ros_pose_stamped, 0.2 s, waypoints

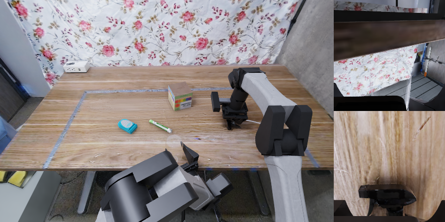R 514 -295 34, 9 0 -100, 99 -7 9, 48. L 321 6 103, 88 47 1, -47 88 1, 56. Camera 7 30 615, 69 0 -72, -1 -100 -2
right_pose: {position: {x: 0.5138, y: -0.2954, z: 0.0338}, orientation: {x: 0.730, y: 0.682, z: 0.033, w: 0.030}}
right_gripper: {position: 0.0476}
left_pose: {position: {x: 0.3211, y: 0.0056, z: 0.1028}, orientation: {x: -0.166, y: 0.685, z: 0.175, w: 0.687}}
left_gripper: {position: 0.0563}

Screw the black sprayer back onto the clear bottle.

right_pose: {position: {x: 0.5207, y: -0.2925, z: 0.0287}, orientation: {x: 0.728, y: 0.683, z: 0.041, w: 0.038}}
right_gripper: {position: 0.0479}
left_pose: {position: {x: 0.3199, y: 0.0104, z: 0.0968}, orientation: {x: -0.162, y: 0.694, z: 0.174, w: 0.679}}
left_gripper: {position: 0.0153}
